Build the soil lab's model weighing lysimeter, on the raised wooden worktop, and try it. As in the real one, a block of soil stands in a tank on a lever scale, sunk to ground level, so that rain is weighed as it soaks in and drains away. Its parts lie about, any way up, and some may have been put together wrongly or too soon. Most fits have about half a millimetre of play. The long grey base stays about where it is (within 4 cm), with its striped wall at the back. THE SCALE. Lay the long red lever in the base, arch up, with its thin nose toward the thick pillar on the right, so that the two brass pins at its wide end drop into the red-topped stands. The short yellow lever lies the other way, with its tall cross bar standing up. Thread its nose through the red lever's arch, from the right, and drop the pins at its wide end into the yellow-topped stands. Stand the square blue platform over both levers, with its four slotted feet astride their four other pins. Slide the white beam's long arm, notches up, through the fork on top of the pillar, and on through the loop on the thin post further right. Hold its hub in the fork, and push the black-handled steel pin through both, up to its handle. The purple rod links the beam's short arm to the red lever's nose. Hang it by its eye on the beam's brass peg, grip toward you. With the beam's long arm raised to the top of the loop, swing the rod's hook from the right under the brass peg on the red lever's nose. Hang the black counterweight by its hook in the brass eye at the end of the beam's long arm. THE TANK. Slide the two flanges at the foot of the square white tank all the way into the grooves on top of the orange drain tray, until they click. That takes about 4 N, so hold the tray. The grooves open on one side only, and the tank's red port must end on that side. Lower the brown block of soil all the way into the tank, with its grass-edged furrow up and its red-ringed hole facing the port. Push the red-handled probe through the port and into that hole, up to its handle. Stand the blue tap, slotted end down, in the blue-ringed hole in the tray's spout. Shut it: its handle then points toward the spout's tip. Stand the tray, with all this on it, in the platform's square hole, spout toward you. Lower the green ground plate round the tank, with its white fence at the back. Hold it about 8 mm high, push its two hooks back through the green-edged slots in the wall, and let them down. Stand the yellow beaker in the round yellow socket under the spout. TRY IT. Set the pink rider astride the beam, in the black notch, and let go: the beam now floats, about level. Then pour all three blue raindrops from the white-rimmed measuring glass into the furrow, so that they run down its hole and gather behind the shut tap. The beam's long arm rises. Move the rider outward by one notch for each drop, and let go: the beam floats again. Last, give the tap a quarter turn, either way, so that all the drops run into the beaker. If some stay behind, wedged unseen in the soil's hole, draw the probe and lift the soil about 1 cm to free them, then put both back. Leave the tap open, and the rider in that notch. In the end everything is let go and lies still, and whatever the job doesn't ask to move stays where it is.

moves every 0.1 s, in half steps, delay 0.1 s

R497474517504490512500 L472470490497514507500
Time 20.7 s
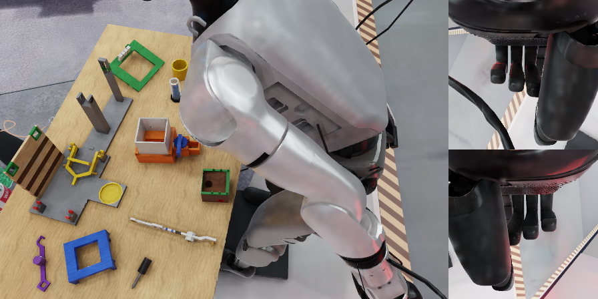C561 R594687345492547412566569531106e548604378 L583683274472582549455444569105e535592284

R491448534508478523500 L444438479492530512500
R466440538508472535500 L406430485493540519500
R449452537507468539500 L387446492494542523500
R445456534506468537500 L390450494494542525500
R447456535508468537500 L395448491492544524500
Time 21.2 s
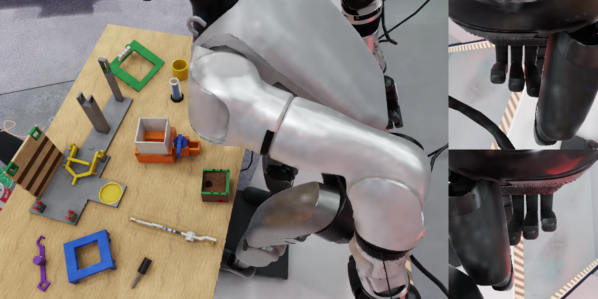C561 R594673355501553415546575547106e556585382 L571668268477584549477447581105e540571283

R444460532510468535500 L399456490490544524500
R444462530510470535500 L401460492488542524500
R452476518507478527500 L422476495491532520500
R453478520506478525500 L422474497491532518500
R451472522509474527500 L418472495491536518500
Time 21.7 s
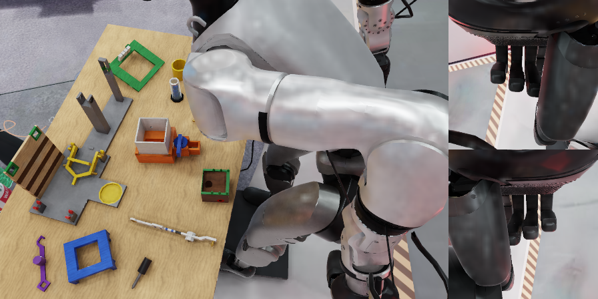C561 R586665361506560420520578560106e557571384 L556659264480586547505453588105e539558284

R461476519506478521500 L433476497492528515500
R450478516506478523493 L425478498491530520495
R445476521510474525493 L419474499489534520495
R454480516508480521500 L433480501493528517500
R446482519508478523500 L428482504491530518500
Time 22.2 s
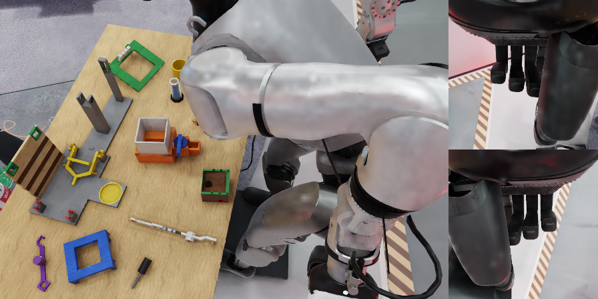C561 R579659367511567426498574567102e555563385 L543653262482587545528461587103e538552285

R439480524511474527500 L421480503489534520500
R426472529513468530492 L408474507486542523493
R420476530513466532492 L402476508486544525493
R414476529513466532494 L400476510486544525494
R412478529515466532500 L401478512486544525500
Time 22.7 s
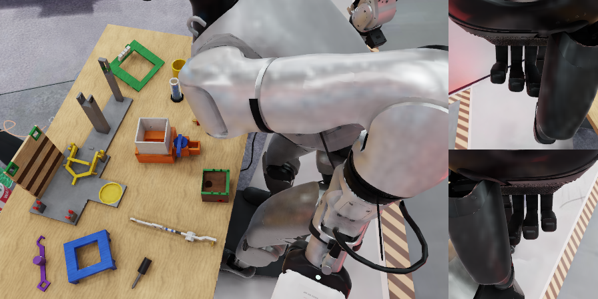C561 R568654373514575436471565570092e553556386 L528648262483590541554474580094e537550285

R408480530515466530495 L401480514486544525495
R408482530515464530500 L403480516486546523500
R406482530515464530500 L402482518486546523495
R405482528515466530500 L400482521486544525500
R428488520512476522500 L424488517491530520500
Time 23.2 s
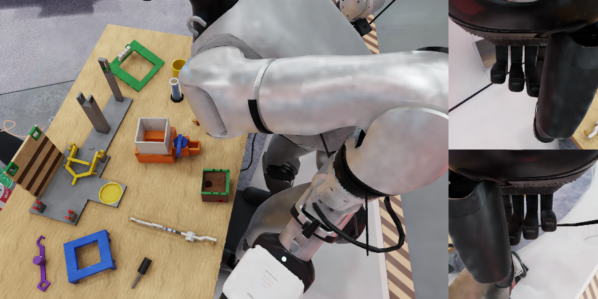C561 R552650380514585449443550566087e550552387 L511644263484592536578490561085e537550284

R426488518512476522494 L424488519491530520500
R418488522512474524494 L418486520489534520500
R428488518510478521500 L424486519491530518500
R424490519512476522500 L422486521491532520494
R416488522512474524500 L415486524489534520494
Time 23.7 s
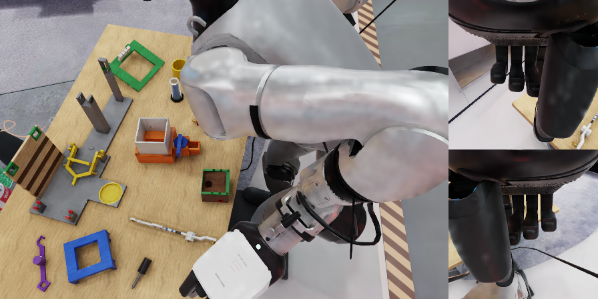C561 R541648384512590457428538558081e549550388 L499643265484593533589499545082e537554282

R424490519512478522500 L423486523491530520500
R420488519512476522494 L423484523491530518500
R412488521512474524494 L417486526491534520500
R418488518510476523500 L419486526491530520500
R414488518512476522500 L419484526491530520495e503532493
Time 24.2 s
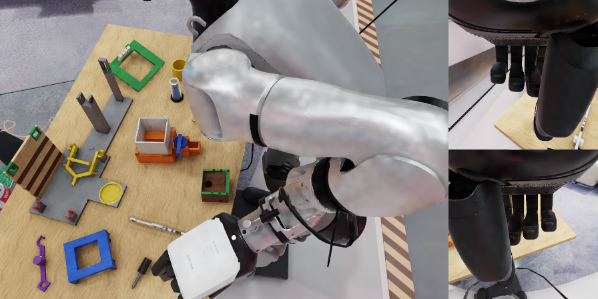C561 R527647389507594467415523547075e549550389 L486643269484594530597509524078e537559279

R408488519512472524500 L413482527489532520495e500534490
R412488517512474524500 L417482528491532518500
R410488517510474525500 L414480529489532518500
R404488518512474524500 L410480529489534520500
R409488515510476523500 L414478529491530520500
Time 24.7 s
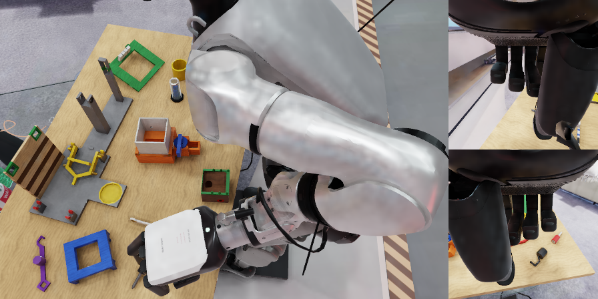C561 R512646394501597476405509531075e549553393 L472643274484595527599516500073e534566275

R407486515512476524500 L414478529489532520500
R401486516512472526500 L410480529489532520500
R405484514512474524500 L412478531489532520500
R405484516512474524500 L412480529489530518500e477544482
R399482517512472524500 L406480534489532518500e470546481
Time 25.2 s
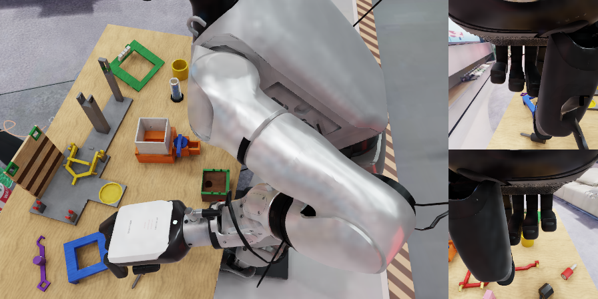C561 R499646398495598483401497516075e549559398 L459643278484596524596520481073e529574270

R403484514510474525500 L408478533491532520500
R406484518510476525500e494546527 L409478537489534518500
R406484518510478525500e492550528 L407478538489532518500
R407484515510476523500 L405478538491532518500
R436484507507484517500 L434476527494520515500
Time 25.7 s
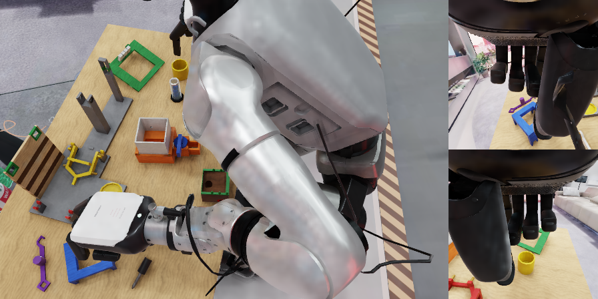C561 R482647403485598489401484495075e546568405 L442645285484597519587523457073e520582265

R442482506505486515500 L441474526496516515500
R442480506505488517500 L442474528498514514500
R438480504505486517500 L438472531498518514500
R443478501503490518500 L446472529500516514500
R449478498503490516500 L452472528502514514500
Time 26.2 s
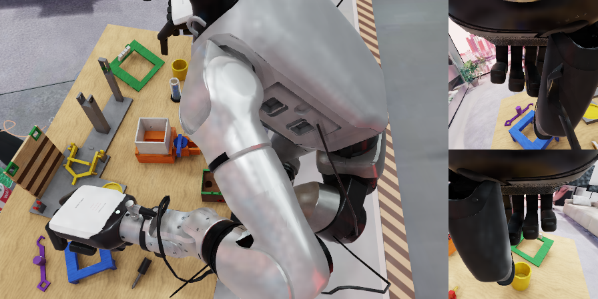C561 R476648405482598491403481488075e543572409 L436646287485597517583522449073e514585263

R451476498503492516500 L453470524500512514500
R453476498501492516500 L454468526500512514500
R453474498501492516500 L456468526502510514500
R453474498501492516500 L456468526502510514500
R452472494501492516500 L458468527502510514500
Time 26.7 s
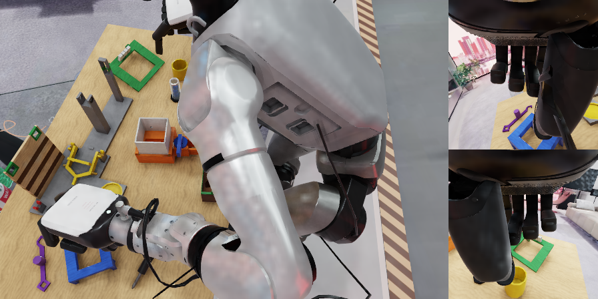C561 R472648407480598493404479484075e541574411 L432647288485598516580521444073e511586263

R458472493500494514500 L464466526504508513500
R464472492500496514500 L469466523504506513500
R466470491500496512500 L471464523504504513500
R468472491498496512500 L471464523504504513500
R468472489498496512500 L469462521504506513500
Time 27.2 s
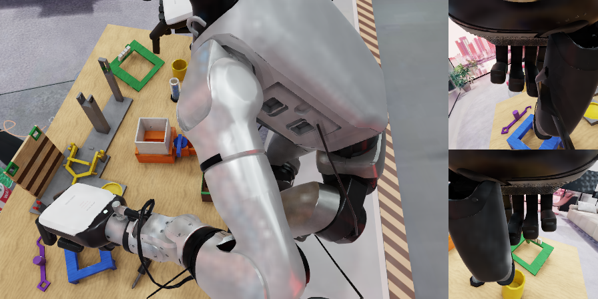C561 R471648407479598493404479483075e540575411 L432647288486598515580521444073e510587262

R468472489498496512500 L467460524505506515500
R474476492500498510500 L475466518504504512500
R483484495499498506500 L484478513503502508500
R489492496 L491488506
R496496499 L494494501
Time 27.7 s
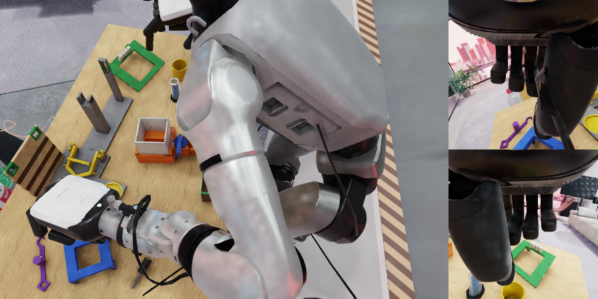C561 R467645406474596492405473482074e540575412 L428643291480596518577527443073e509587262

hold
hold
hold
hold
R523512494487504496500 L495508517515500493500
R544524487474508492500 L487516535528498485500
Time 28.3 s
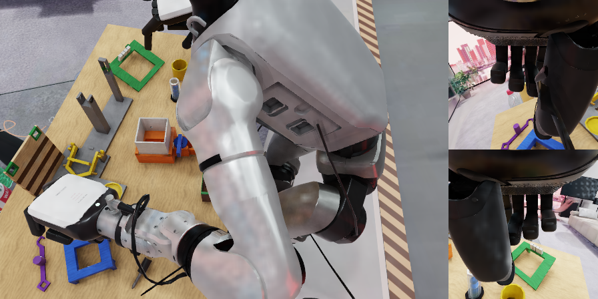C561 R468645405475596491405473482074e540575412 L427642292480596519577527442073e508588263

R558532480464512490493 L483524545541496477500
R563536477460512488493 L487532543542494473500
R563536475460512488492 L489534544542494473500
R562536473460512488500 L491534546544494472500
R560534472460514488493 L491534546544494472500
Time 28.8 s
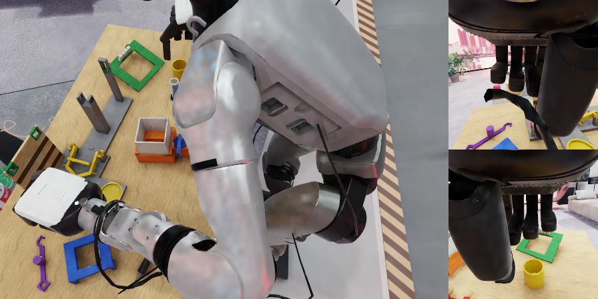C561 R479652401479592467403476497063e541577411 L421647301492588546583532454073e502594264

R560536470459514486500 L491534546544494472500
R562536467459512486495 L489532546544494472500
R562536467459512485500 L489530546544494472500
R563538465459512485500 L489528546544496472496
R563538463461512484500 L489528546544496474500
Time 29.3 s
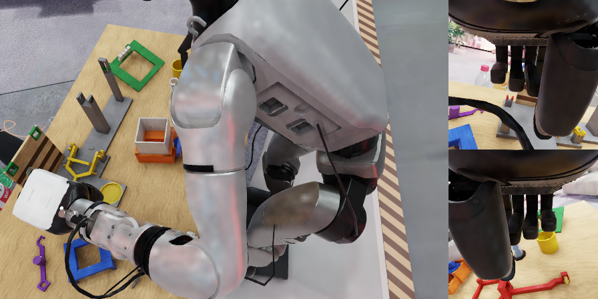C561 R490660394480579442402484512055e540583411 L417656312504568573590529468070e495602269

R550526473473508486500 L495520529531496481500
R538516484486504488500 L495518529529496481500
R523508492495500493500 L491512530530496483500
R515506495 L489510532532496485500
R513506496 L492508526528496485500
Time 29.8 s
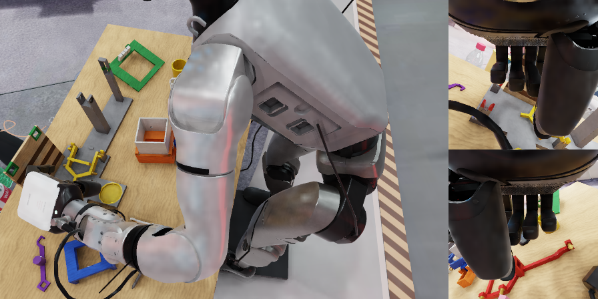C561 R494662391481574436402489516055e540587410 L415661318509552585594525475069e490607274

R512504496 L492502524524498488500
R510504498 L492498524521498490500
R508504499 L493496521519498491500
R504502499 L495494517517498493500
L494498513513498496500
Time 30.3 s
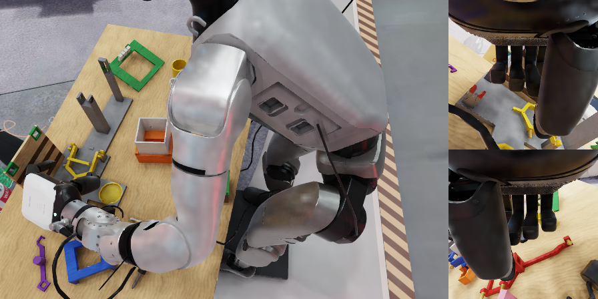C561 R495662391482574435402490516055e540587410 L414663322511541590595521479069e487609278

L494504511512498496500
L494506511510498496500
L495502509508498499500
L497496507506500499500
L497492507
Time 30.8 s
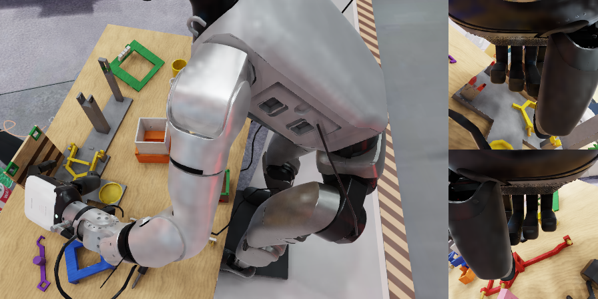C561 R495662391482574435402490516055e540587410 L414665323511538592596519480069e485610281

L495490507
L495490505
L495490505
L496492503
L496496503
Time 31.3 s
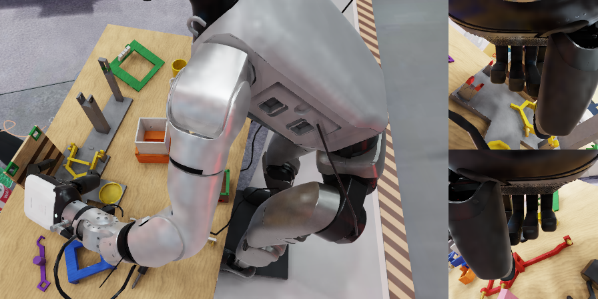C561 R495662391483574435402490516055e540587410 L414664324511537592596520480069e485610281

hold
hold
hold
hold
R500504498500500500489 L498504511
R499508496500500500489 L497510521504500499500
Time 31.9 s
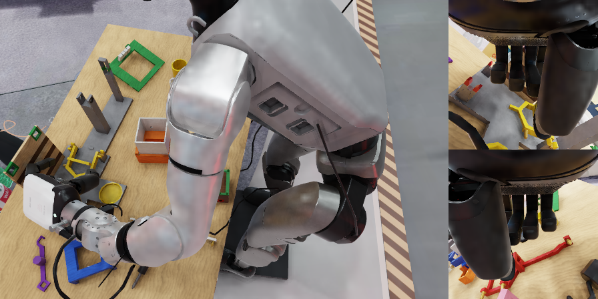C561 R495662391483574435402491516048e540587410 L414664324511536593596520480069e484611281

R497512494 L497510517
R499516494 L503510506
R501522492 L505514507
R500524490 L507516515
R505520491 L506518513
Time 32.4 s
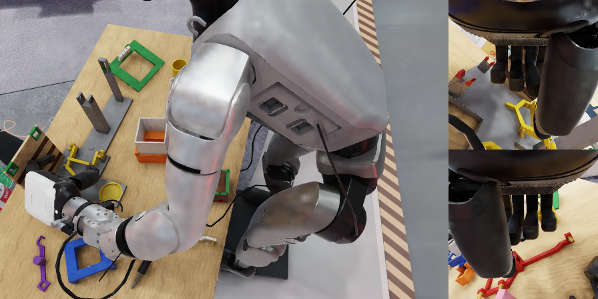C561 R494665390481574435402490517042e540590409 L413666327510534594596521482069e483612284

R505518493 L506518511
R503518493 L506516511
R501520492 L506516513
R505516491 L508516513
R505514491 L506514513
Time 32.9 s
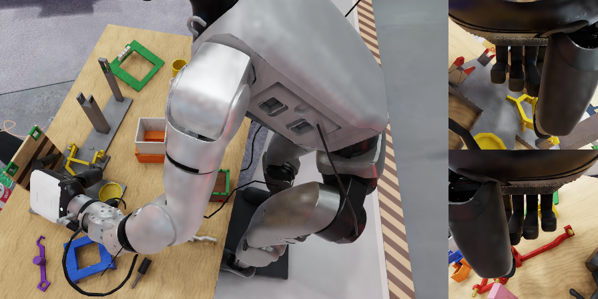C561 R493669389481574435402490517042e540593408 L413668329510534593596520482069e481613286

R503514491 L506514511
R501512492 L506512509
R503508493 L508510509
R505504495500496500460 L505506507498502498460
R504502497500496500460 L505504505498502498460
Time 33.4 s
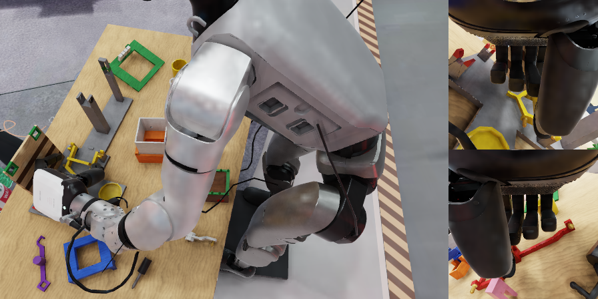C561 R493670388482574435402491517020e539595407 L414669330511534593596520481045e481613288

R502502498500498500486 L503504504498500500462
R501502496500498500486 L500504502498500498480
R501502496500498500486 L500506502498500498481
L500506502498500498485
L500508502498500498494
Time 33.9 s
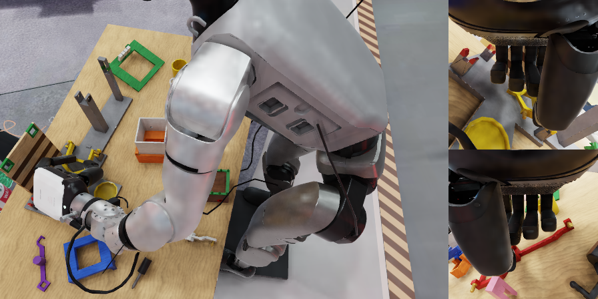C561 R494670388482574435402490515020e539595407 L414669330511534593596521481000e481613287

L500508502
L500508502
L498508502
L498508502
L498508502
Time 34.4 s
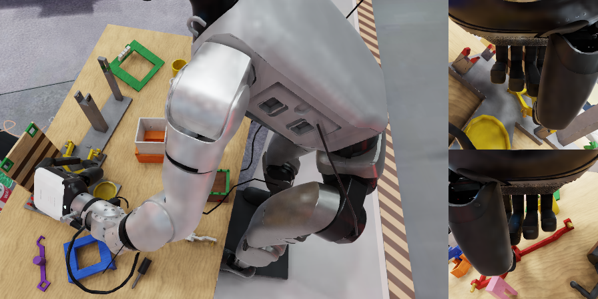C561 R494670388482574435402490515021e539595407 L414669331512534594596521481000e481613287

L498508502
L498508502
L498508502
L498508502
L498508502
L498508502
L494502503498502498524
L490498502500508498524
L487498504500508498540
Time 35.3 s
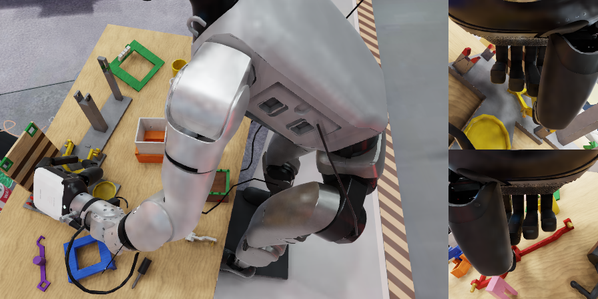C561 R494670387482574435402490516021e539595407 L414669331514534593596520478017e479613288

L487498504500506500528
L490498504500504502536
L499502504500504500526
L505504503500504498515
L509508503498504498506
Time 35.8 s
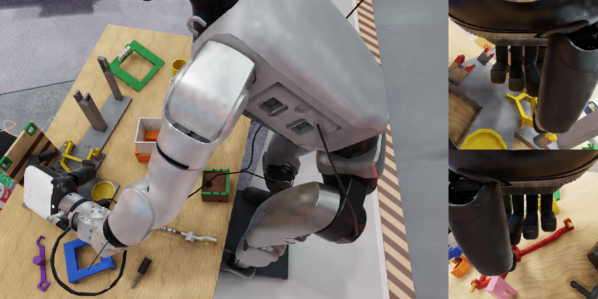C561 R494670387482574435402490516021e539595407 L411668331515533593595521477059e474611292

L508510509498502498505
L506516511
L504516512e484498523
L506522509
L508518509498500498500
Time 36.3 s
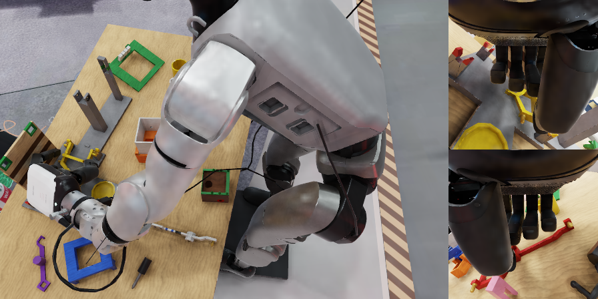C561 R494670387482574435402490516021e539595407 L412670333516535592595520476060e472611294

L503510506
L502506502
L502504502
L502504502
L502504502
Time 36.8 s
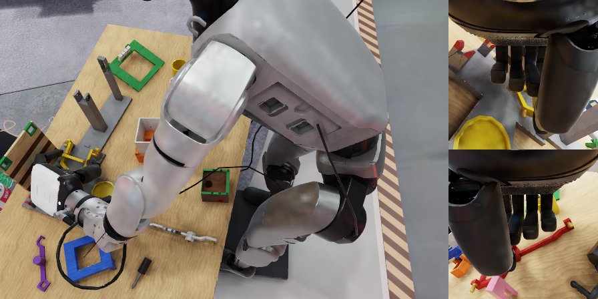C561 R494670387482574435402490516021e539595407 L412671333515534593595520477060e471611295

L502504502
L502504502
hold
hold
hold
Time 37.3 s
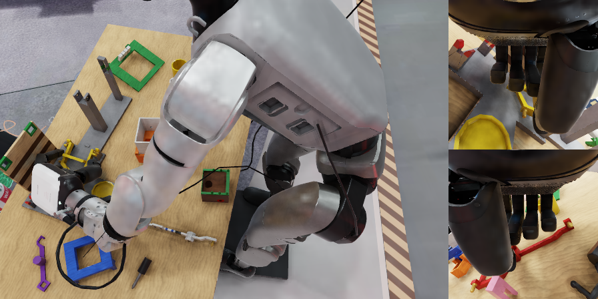C561 R494670387482574435402490516021e539595407 L412671333516535592595520476060e471611295

hold
L498500500496500499500
L496502501494504499500
L498502500491502497500
L498500498490500500500
L498498498490498500500e542506448
L498498498492498499500e542508448
L490488502
